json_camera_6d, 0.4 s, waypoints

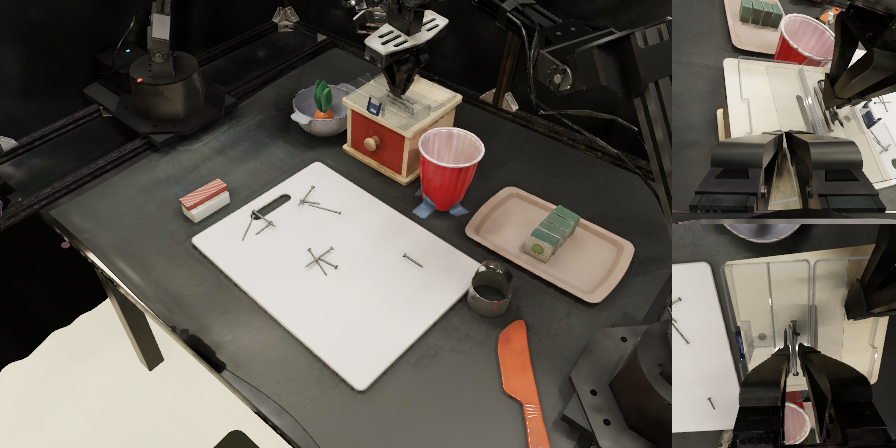R 104 -219 897, -8 64 76, 72 -49 49, 6. L 120 -258 951, 24 96 -14, -79 11 -61, 0. Camera 619, 0 -70 -71
{"right": {"position": [0.104, -0.219, 0.897], "rotation": [-0.685, -0.592, 0.425, 0.724, -0.486, 0.490], "gripper": 0.006}, "left": {"position": [0.120, -0.258, 0.951], "rotation": [0.566, -0.254, -0.784, -0.788, 0.112, -0.605], "gripper": 0.000}}

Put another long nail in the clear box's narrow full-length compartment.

{"right": {"position": [0.103, -0.229, 0.886], "rotation": [-0.684, -0.595, 0.421, 0.723, -0.483, 0.493], "gripper": 0.019}, "left": {"position": [0.115, -0.251, 0.956], "rotation": [0.573, -0.236, -0.784, -0.789, 0.099, -0.607], "gripper": 0.000}}
